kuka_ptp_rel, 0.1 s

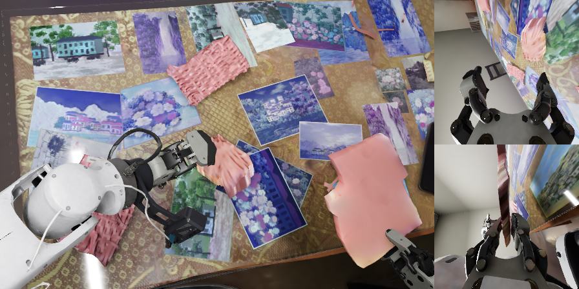R joints -151 -54 105 -113 30 -32 23, 214 -281 109, 85 49 -20, -18 -10 -98, 18. L joints 67 -28 -41 -117 139 -14 17, 351 94 149, 38 -78 -51, -22 46 -86, 103. Camera 155 185 853, 30 -18 -94, -4 -98 18

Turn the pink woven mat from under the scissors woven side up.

R: PTP_REL {A1 0.93, A2 1.46, A3 1.34, A4 -1.13, A5 1.24, A6 2.28, A7 -0.18}
R: GRIP(0.0)
L: GRIP(103.9)
